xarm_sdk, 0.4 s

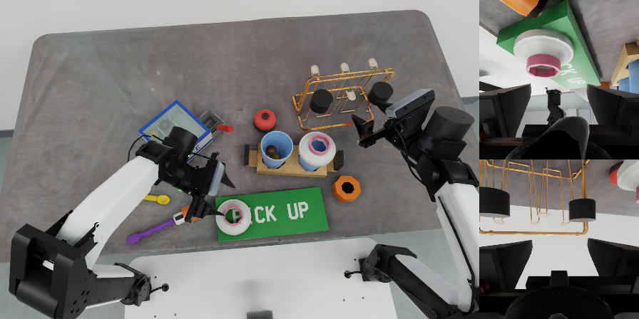R 352 -290 196, 83 34 -44, -37 93 2, 70. L 189 62 103, -30 -66 -69, 91 -41 0, 69. Camera 35 33 796, 35 -2 -94, -8 -100 -1
right.set_servo_cartesian([352.0, -289.5, 196.2, 177.8, 63.8, -160.4])
right.set_gripper_position(682)
left.set_servo_cartesian([188.5, 62.1, 102.9, -179.9, 46.5, 65.7])
left.set_gripper_position(672)

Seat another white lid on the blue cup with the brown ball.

right.set_servo_cartesian([351.9, -289.6, 196.2, 177.8, 63.8, -160.4])
right.set_gripper_position(691)
left.set_servo_cartesian([177.8, 74.0, 99.9, -178.9, 46.3, 65.2])
left.set_gripper_position(668)
